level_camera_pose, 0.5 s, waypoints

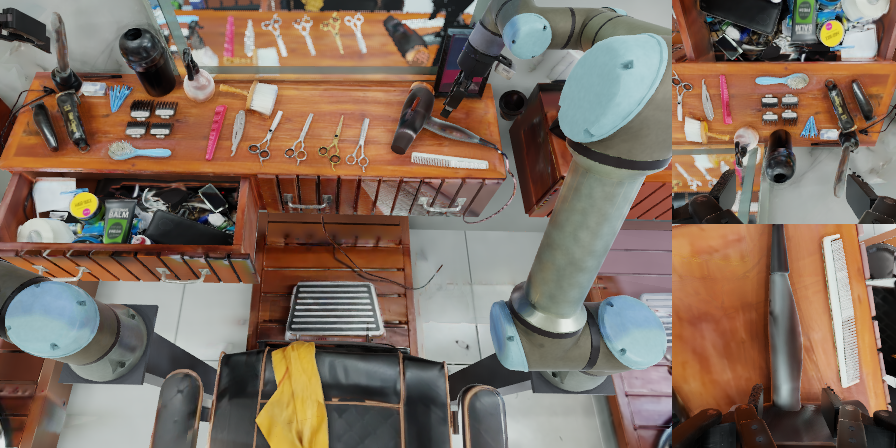R 297 846 736, -27 94 -22, -35 -31 -89, 51. L -487 502 552, 2 88 48, -100 0 3, 88. Camera 925, 2 90 44, 100 -2 0
R574712434473594478465469411051 L378626388502588548400500503088

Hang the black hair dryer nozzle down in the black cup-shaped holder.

R571723433470591472467463413052
